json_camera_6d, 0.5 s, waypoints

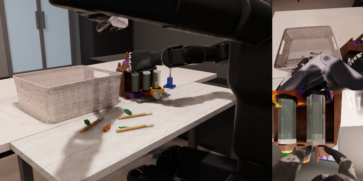R -6 -81 1125, -26 16 95, -96 8 -28, 21, tips 7 97 170, 8 141 179, -12 101 122, -23 102 122, -37 101 124. L -101 -201 882, -51 40 76, 77 -18 61, 38, tips 29 104 164, 31 166 168, 30 111 106, 50 114 101, 65 118 97. Camera 357, 0 -96 -28
{"right": {"position": [-0.006, -0.081, 1.125], "rotation": [0.125, 0.983, -0.135, -0.957, 0.083, -0.278], "gripper": 0.021, "thumb": [0.007, 0.097, 0.170], "index": [0.008, 0.141, 0.179], "middle": [-0.012, 0.101, 0.122], "ring": [-0.023, 0.102, 0.122], "little": [-0.037, 0.101, 0.124]}, "left": {"position": [-0.101, -0.201, 0.882], "rotation": [-0.380, -0.900, 0.215, 0.771, -0.179, 0.611], "gripper": 0.038, "thumb": [0.029, 0.104, 0.164], "index": [0.031, 0.166, 0.168], "middle": [0.030, 0.111, 0.106], "ring": [0.050, 0.114, 0.101], "little": [0.065, 0.118, 0.097]}}

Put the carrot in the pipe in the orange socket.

{"right": {"position": [0.053, -0.096, 1.119], "rotation": [0.169, 0.964, -0.206, -0.931, 0.088, -0.354], "gripper": 0.035, "thumb": [0.007, 0.095, 0.170], "index": [0.008, 0.144, 0.179], "middle": [-0.012, 0.101, 0.122], "ring": [-0.023, 0.102, 0.122], "little": [-0.037, 0.101, 0.124]}, "left": {"position": [-0.101, -0.201, 0.882], "rotation": [-0.378, -0.900, 0.216, 0.771, -0.177, 0.611], "gripper": 0.038, "thumb": [0.029, 0.105, 0.163], "index": [0.031, 0.165, 0.168], "middle": [0.030, 0.111, 0.106], "ring": [0.050, 0.114, 0.101], "little": [0.065, 0.118, 0.097]}}
